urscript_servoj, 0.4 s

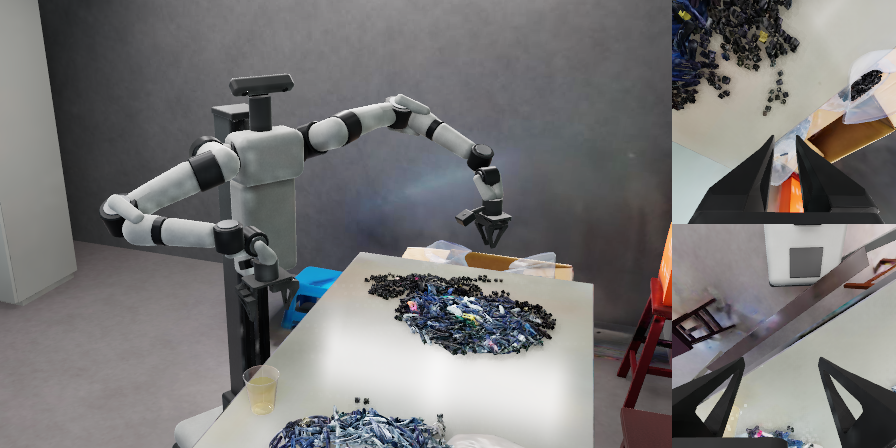R joints -3 73 -7 -141 -24 -49 -91, 346 -176 81, -3 4 -100, 4 100 4, 90. L joints -22 97 -28 -93 -7 -27 -63, 401 525 107, 2 2 -100, -97 22 -2, 26. Torso joints 560. Base. Camera 1565 -865 806, -76 55 -34, 59 81 0
servoj([-0.0508, 1.2684, -0.1251, -2.4590, -0.4143, -0.8631, -1.5803]) # right
rq_move(1) # right
servoj([-0.3892, 1.6992, -0.4862, -1.6150, -0.1217, -0.4671, -1.0919]) # left
rq_move(182) # left
set_torso([0.560])
set_base([0.000, 0.000, 0.0000])

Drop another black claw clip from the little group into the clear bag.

rq_move(4) # right
servoj([-0.3252, 1.3512, -0.2925, -1.3843, -0.3886, -0.6590, -1.1962]) # left
rq_move(179) # left
set_base([0.000, 0.000, -0.0001])
